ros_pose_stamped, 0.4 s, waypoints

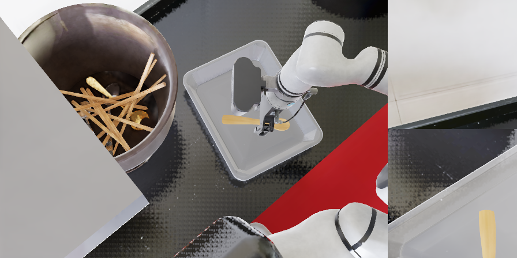R 246 -291 33, 9 10 -99, 72 -70 0, 44. L 432 321 202, 79 -22 -57, -27 -96 -1, 66. Camera 102 14 944, 23 -19 -96, -64 -77 0
right_pose: {position: {x: 0.2456, y: -0.2912, z: 0.0327}, orientation: {x: -0.919, y: -0.388, z: -0.061, w: 0.027}}
right_gripper: {position: 0.0442}
left_pose: {position: {x: 0.4323, y: 0.3210, z: 0.2023}, orientation: {x: 0.877, y: -0.126, z: 0.459, w: 0.058}}
left_gripper: {position: 0.0656}

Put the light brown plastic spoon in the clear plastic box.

right_pose: {position: {x: 0.2656, y: -0.3056, z: 0.0906}, orientation: {x: -0.880, y: -0.425, z: -0.187, w: 0.101}}
right_gripper: {position: 0.0455}
